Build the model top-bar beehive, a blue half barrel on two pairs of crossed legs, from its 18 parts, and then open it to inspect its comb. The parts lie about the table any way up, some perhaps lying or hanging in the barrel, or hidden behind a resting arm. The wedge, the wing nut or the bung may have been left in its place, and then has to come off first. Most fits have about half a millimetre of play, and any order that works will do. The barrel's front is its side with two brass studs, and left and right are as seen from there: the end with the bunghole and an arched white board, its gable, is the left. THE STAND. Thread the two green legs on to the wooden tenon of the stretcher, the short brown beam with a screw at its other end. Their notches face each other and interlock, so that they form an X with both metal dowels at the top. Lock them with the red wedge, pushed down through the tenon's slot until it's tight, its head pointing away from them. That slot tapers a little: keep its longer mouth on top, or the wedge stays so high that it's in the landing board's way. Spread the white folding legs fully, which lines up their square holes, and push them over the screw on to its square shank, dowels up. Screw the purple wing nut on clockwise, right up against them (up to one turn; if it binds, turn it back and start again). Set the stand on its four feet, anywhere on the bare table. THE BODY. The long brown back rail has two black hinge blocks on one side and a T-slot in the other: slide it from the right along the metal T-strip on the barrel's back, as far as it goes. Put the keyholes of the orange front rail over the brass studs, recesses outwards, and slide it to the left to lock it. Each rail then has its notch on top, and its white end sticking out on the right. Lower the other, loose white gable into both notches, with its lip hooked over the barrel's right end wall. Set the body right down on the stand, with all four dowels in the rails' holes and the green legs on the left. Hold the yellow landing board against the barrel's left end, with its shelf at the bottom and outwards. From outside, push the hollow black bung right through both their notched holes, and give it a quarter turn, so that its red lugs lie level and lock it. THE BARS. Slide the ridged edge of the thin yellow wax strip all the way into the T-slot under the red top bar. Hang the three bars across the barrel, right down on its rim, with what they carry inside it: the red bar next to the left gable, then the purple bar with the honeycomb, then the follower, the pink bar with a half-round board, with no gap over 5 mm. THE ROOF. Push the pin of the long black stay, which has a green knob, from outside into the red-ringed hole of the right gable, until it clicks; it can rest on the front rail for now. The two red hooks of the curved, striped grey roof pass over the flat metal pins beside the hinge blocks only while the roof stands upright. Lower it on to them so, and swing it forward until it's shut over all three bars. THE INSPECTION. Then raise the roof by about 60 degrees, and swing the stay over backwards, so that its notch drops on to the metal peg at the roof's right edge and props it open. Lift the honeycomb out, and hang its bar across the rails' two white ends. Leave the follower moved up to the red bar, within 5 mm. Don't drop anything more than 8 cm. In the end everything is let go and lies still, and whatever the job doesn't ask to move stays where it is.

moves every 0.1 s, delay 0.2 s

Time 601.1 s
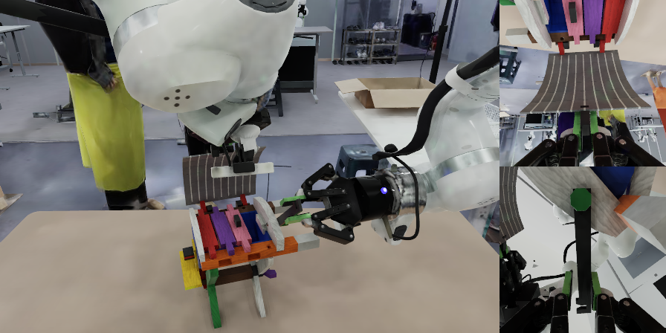C526 R512580376403499474519562424025e593512297 L488563401483573566403501475011e407509282

R496493515482499495500
R496493515482500495500
R496494515482500495500
R496496516482499496500
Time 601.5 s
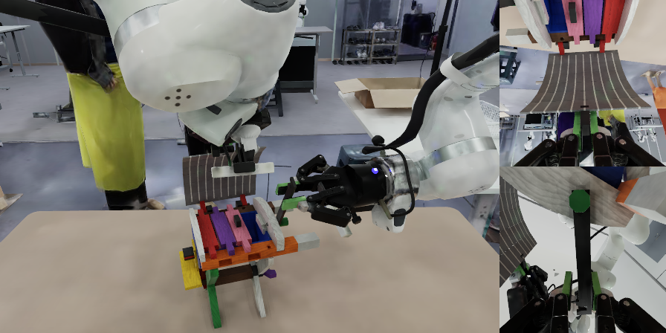C526 R511576381403499474524537410025e592513300 L489563401483573566403500475011e407509282

R496498516482499496500
R496498517482499495500
R496498516482500495500
R496498516482500495500
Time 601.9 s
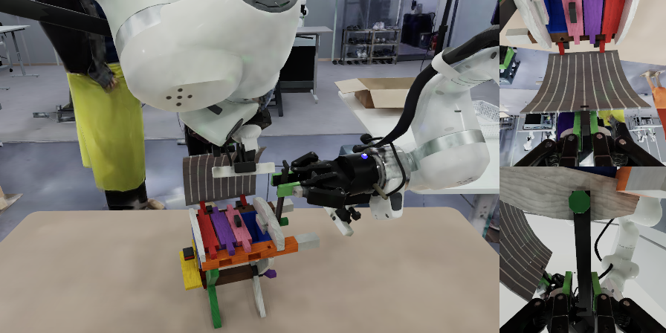C526 R509575387403499474526509404025e590515304 L489563401483573566403500474011e407509283

R496502516481499495500
R496503517482499495500
R495503517482499496500
R496504516482500496500
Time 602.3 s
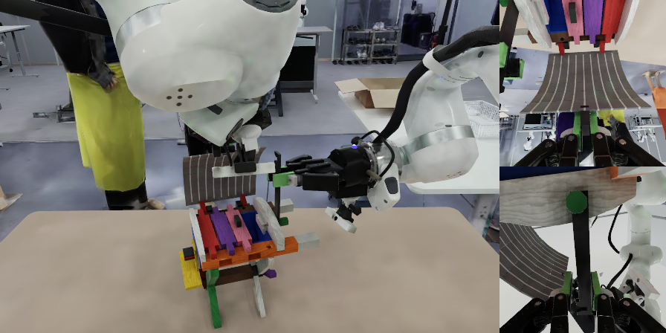C526 R507575394403499474525480405025e589517308 L489563401483573566403500474011e407509283

R496505515482499495500
R497506515482499495500
R498503509490499497500
R498505507492499497500
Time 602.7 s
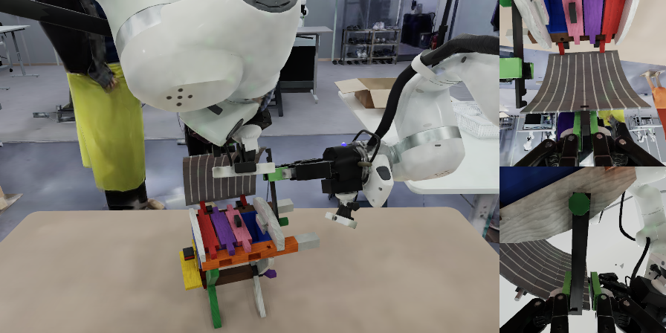C526 R506577400403499475523452415025e587520313 L489563401483573566403500474011e407509283

R499505507489498496500
R498506509490498495500
R499505505495498497500
R500503503495498497500
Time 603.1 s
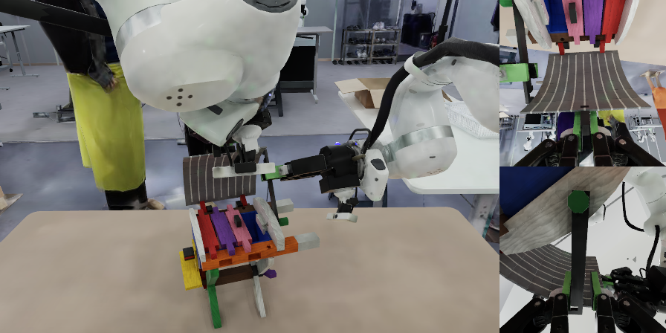C526 R505579403404501473521440423025e586523316 L489563401483573566403500474011e407509283

R500504504493498497500
R499506506493498496500
R499507506493498496500
R499504504495498497500
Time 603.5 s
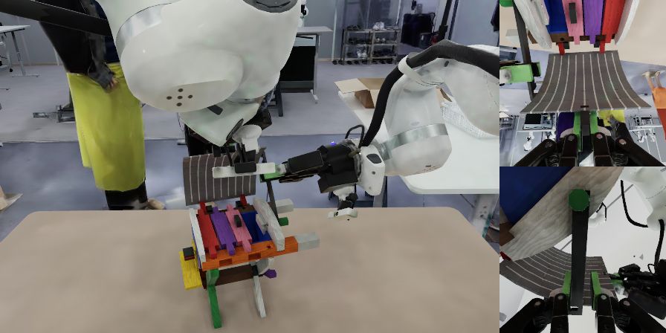C526 R504580404404503472519432429025e585524319 L489563401483573566403500474011e407509283

R500501502
hold
hold
hold
